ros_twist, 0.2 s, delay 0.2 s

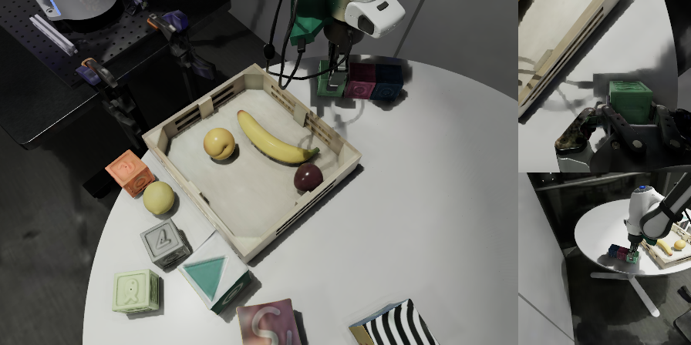R 545 217 33, 0 1 -100, -60 80 1, 53. Camera 764 -264 571, -30 34 -89, 75 66 0

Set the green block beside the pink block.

twist: {linear: {x: 0.000, y: 0.000, z: -0.002}, angular: {x: 0.00, y: 0.00, z: 0.00}}
gripper: {position: 0.012}
